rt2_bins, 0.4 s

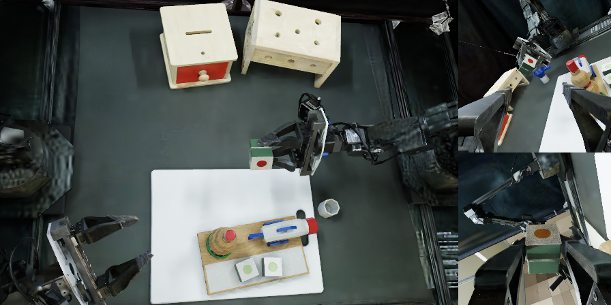R -13 4 177, -3 99 -10, -39 -10 -92, 36. L -173 226 221, 33 -94 8, -76 -31 -57, 56. Camera -252 200 863, 32 -18 -93, -6 -98 17

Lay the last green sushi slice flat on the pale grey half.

0 128 128 128 128 128 128 153 150 96 129 134 96 138 25
